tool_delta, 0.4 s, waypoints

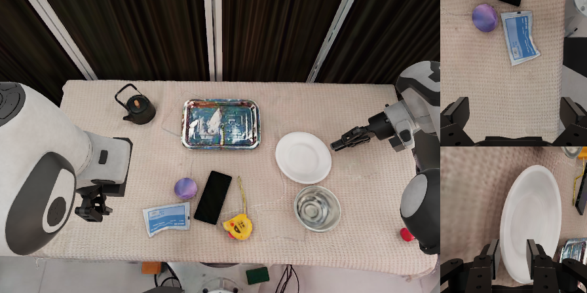R 370 825 337, -75 62 -21, -61 -78 -14, 27. L -223 570 139, 1 100 -1, -4 -1 -100, 85. Camera 881, 0 93 37, 100 0 0

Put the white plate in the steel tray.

R500492525503499499501
